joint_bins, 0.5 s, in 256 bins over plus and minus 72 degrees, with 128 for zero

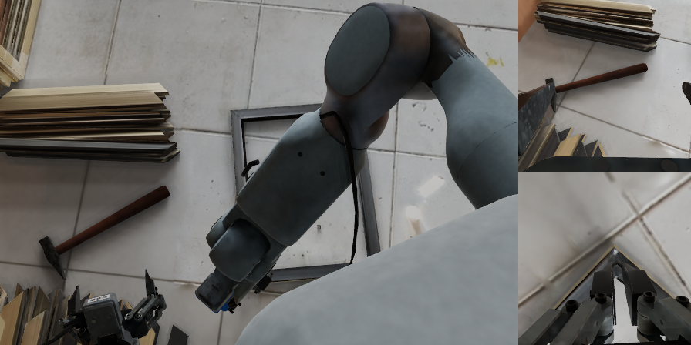R joints 5 91 -112 82 52 -39 -8, 250 15 33, 0 0 -100, 89 45 0, 9. L joints 114 -75 -30 -122 -9 15 0, 299 209 235, 80 -13 -58, -16 -99 0, 101. Camera 94 57 1204, 27 -11 -96, -39 -92 0

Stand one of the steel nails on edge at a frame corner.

126 128 128 126 127 128 127 6 128 128 128 128 128 128 128 255
